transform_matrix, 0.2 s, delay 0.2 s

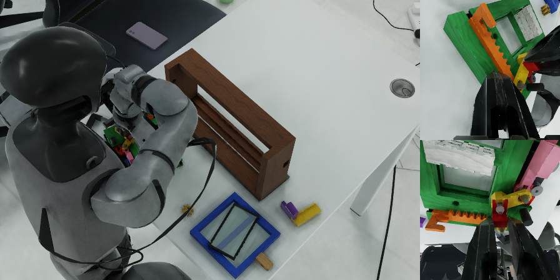R 188 132 57, 2 24 -97, -100 8 0, 14. L 215 174 38, 1 -78 -63, -70 -45 55, 0. Camera -168 -475 1054, 40 38 -84, 69 -72 0
right matrix: -0.076 -0.997 0.018 0.188 -0.967 0.078 0.244 0.132 -0.245 0.001 -0.970 0.057; gripper: 0.014
left matrix: 0.712 -0.702 0.011 0.215 -0.434 -0.452 -0.780 0.174 0.552 0.551 -0.626 0.038; gripper: 0.000

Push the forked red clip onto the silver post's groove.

right matrix: -0.073 -0.997 0.024 0.189 -0.974 0.077 0.214 0.124 -0.215 -0.007 -0.977 0.054; gripper: 0.000
left matrix: 0.735 -0.678 0.005 0.209 -0.439 -0.481 -0.759 0.177 0.517 0.556 -0.651 0.027
